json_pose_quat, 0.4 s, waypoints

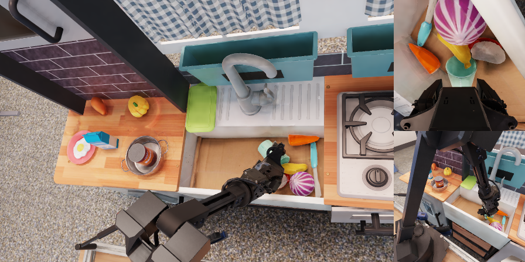R 311 -123 108, 51 4 -86, -66 66 -36, 52. Camera 147 -253 838, 27 38 -88, 10 -93 -37
{"arm": {"position": [0.311, -0.123, 0.108], "rotation": [0.249, -0.405, 0.875, -0.091], "gripper": 0.052}}

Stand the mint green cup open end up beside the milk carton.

{"arm": {"position": [0.322, -0.122, 0.081], "rotation": [0.257, -0.409, 0.872, -0.079], "gripper": 0.053}}
